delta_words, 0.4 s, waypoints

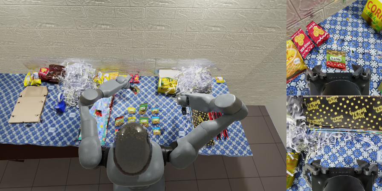R 355 1181 525, 17 97 18, 10 17 -98, 101. L -88 1261 774, 28 90 34, 78 -1 -63, 89. Camera 1339, 1 88 48, 100 -1 0

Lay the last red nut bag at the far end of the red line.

R tipaway 0 open 1 L right 18 down 63 away 24 tipnear 3 cw 1 tipleft 2 close 1
